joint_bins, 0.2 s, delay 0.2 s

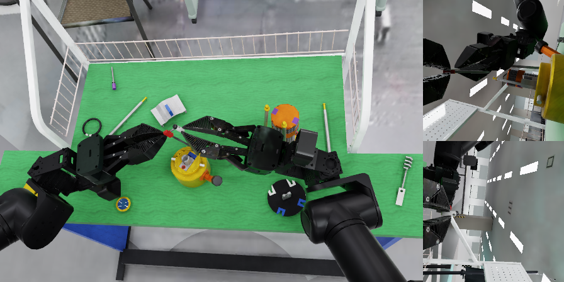R joints -22 -31 51 -66 -55 -40 61, 452 -15 215, 14 95 27, 98 -17 10, 8. L joints -25 46 -65 -83 -114 33 46, 444 35 210, 29 -93 23, 95 26 -16, 5. Camera 160 -200 874, 38 19 -91, 10 -98 -16

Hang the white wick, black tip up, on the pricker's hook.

128 130 129 130 129 127 128 0 128 128 128 128 128 128 128 0
